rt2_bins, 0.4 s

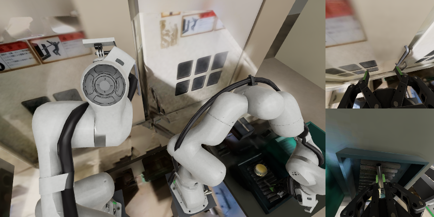R -181 -686 39, 21 9 -97, -38 92 0, 14. L 274 20 650, 79 3 -61, 4 -100 -1, 88. Camera -223 -19 1049, 60 -20 -77, -31 -95 0

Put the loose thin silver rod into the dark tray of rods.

0 128 128 128 128 128 128 152 128 128 128 128 128 128 0
